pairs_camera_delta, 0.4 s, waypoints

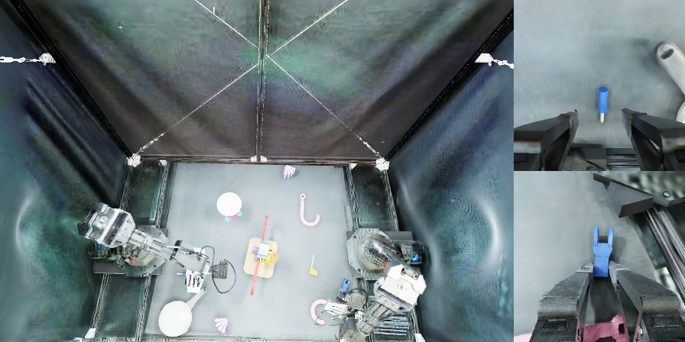R 344 475 1139, 22 -42 88, 95 28 -10, 14. L -253 390 1117, -28 41 87, -4 90 -43, 41. Camera 1240, 1 -44 -90

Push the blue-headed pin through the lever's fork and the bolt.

R: position x=+2 y=-2 z=+5 rotation rx=+0.9 ry=+0.7 rz=+0.0 grip=-14 | L: position x=-20 y=+23 z=+42 rotation rx=+0.2 ry=-0.3 rz=+1.1 grip=+1
